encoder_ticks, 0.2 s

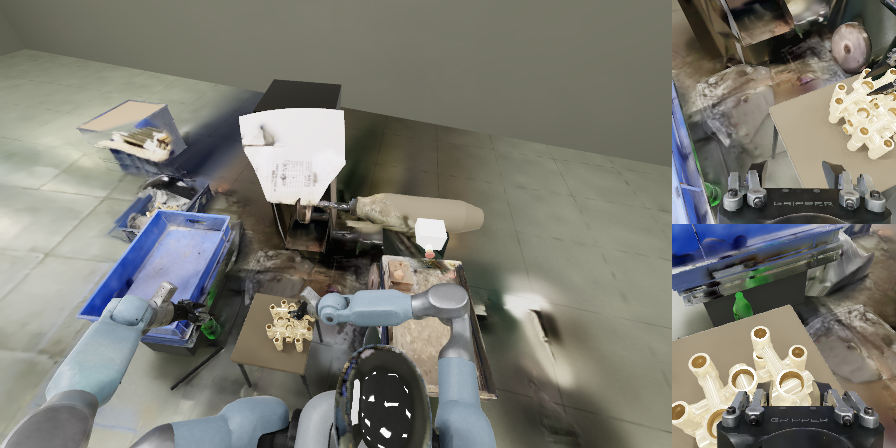R joints 31 83 -77 96 108 -28 30, 434 265 581, 29 57 -77, 90 -45 0, 44. L joints 34 46 25 -106 -86 13 45, 323 516 735, 46 -24 -85, -45 -89 0, 60. Camera -49 73 1656, 67 4 -74, 10 -99 3
2397,2991,1173,3139,3275,1727,2388,44,2431,2576,2331,840,1069,2194,2560,60

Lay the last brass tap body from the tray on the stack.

2396,2990,1172,3141,3274,1728,2389,48,2431,2576,2331,840,1069,2194,2560,60
